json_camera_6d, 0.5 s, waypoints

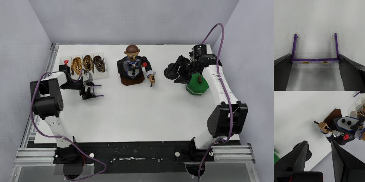R 187 -74 929, -47 4 88, -76 -54 -38, 53. L -256 -5 1061, 84 7 54, 27 81 -52, 81. Camera 962, 3 -50 -87
{"right": {"position": [0.187, -0.074, 0.929], "rotation": [-0.460, 0.843, -0.278, -0.755, -0.536, -0.377], "gripper": 0.053}, "left": {"position": [-0.256, -0.005, 1.061], "rotation": [0.475, -0.583, -0.659, 0.266, 0.809, -0.523], "gripper": 0.081}}

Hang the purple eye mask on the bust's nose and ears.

{"right": {"position": [0.187, -0.074, 0.929], "rotation": [-0.460, 0.844, -0.276, -0.756, -0.535, -0.378], "gripper": 0.053}, "left": {"position": [-0.251, -0.029, 1.047], "rotation": [0.436, -0.540, -0.720, 0.250, 0.841, -0.480], "gripper": 0.041}}
